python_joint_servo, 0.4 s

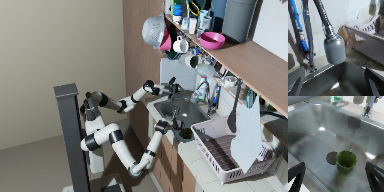R joints -26 45 3 -133 67 62 -4, 573 -116 -301, 70 59 -41, 65 -76 0, 89. L joints -42 8 -9 -114 43 59 2, 646 -22 -174, 79 -61 -11, -61 -79 0, 88. Torso joints 360. Base. Camera -186 -1557 1000, 28 78 -56, 94 -34 0
right.servo_j([-0.453, 0.789, 0.052, -2.314, 1.163, 1.081, -0.075])
right.gripper.move(0.089)
left.servo_j([-0.738, 0.138, -0.150, -1.995, 0.749, 1.033, 0.043])
left.gripper.move(0.088)
torso.move(0.360)
base.move(0.000, 0.000, 0.000)

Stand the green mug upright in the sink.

right.servo_j([-0.458, 0.810, 0.046, -2.311, 1.180, 1.061, -0.067])
right.gripper.move(0.090)
left.servo_j([-0.730, 0.138, -0.145, -2.011, 0.749, 1.043, 0.038])
left.gripper.move(0.090)
